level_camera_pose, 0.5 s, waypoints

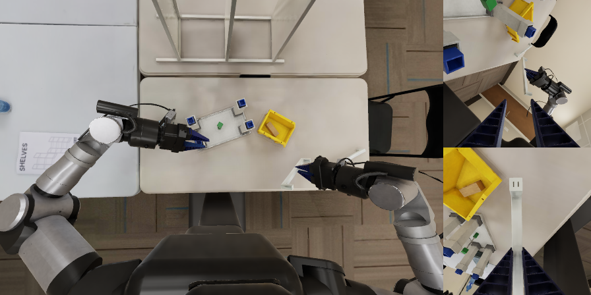R 339 662 -72, -39 91 15, 27 26 -93, 15. L -36 578 29, 90 42 -8, 40 -76 51, 38. Camera 849, 4 100 2, 100 -4 0
R585665232461591515527526407015 L491645257590542492540424551038

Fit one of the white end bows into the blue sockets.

R556650236431561537485539409000 L492645257591541491539424552040
